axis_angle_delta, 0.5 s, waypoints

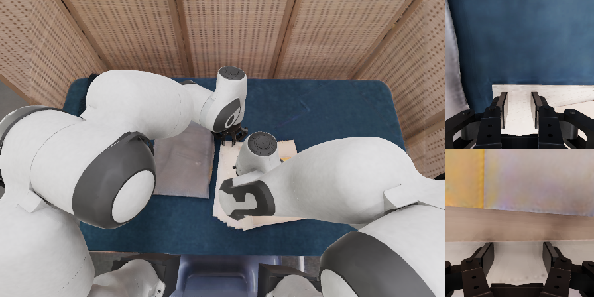R 358 -64 20, -4 7 -100, -97 -23 2, 52. L 502 -2 25, -19 0 -98, 1 -100 0, 25. Camera 154 -17 858, 36 4 -93, 9 -100 -1

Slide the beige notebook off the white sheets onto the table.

right position: 0.5 -0.5 0.1; rotation: -0.13 -0.54 -0.83 0.8; gripper: 5.2
left position: -0.1 -0.1 -0.9; rotation: -0.90 0.28 0.34 0.5; gripper: 2.5
